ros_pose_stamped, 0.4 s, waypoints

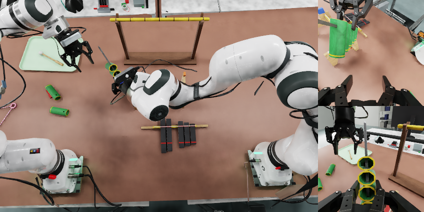R 354 201 267, 70 51 -50, 58 -81 -2, 39. L 421 363 264, -49 -34 -80, -69 72 12, 68. Camera -90 16 1039, 36 1 -93, -3 -100 -2
right_pose: {position: {x: 0.3538, y: 0.2006, z: 0.2668}, orientation: {x: -0.825, y: -0.260, z: -0.475, w: 0.160}}
right_gripper: {position: 0.0393}
left_pose: {position: {x: 0.4205, y: 0.3632, z: 0.2642}, orientation: {x: 0.370, y: -0.875, z: 0.063, w: 0.307}}
left_gripper: {position: 0.0675}

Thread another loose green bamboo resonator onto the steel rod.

right_pose: {position: {x: 0.3529, y: 0.2016, z: 0.2671}, orientation: {x: -0.826, y: -0.261, z: -0.473, w: 0.162}}
right_gripper: {position: 0.0000}
left_pose: {position: {x: 0.3688, y: 0.4724, z: 0.1905}, orientation: {x: 0.501, y: -0.830, z: -0.042, w: 0.240}}
left_gripper: {position: 0.0666}
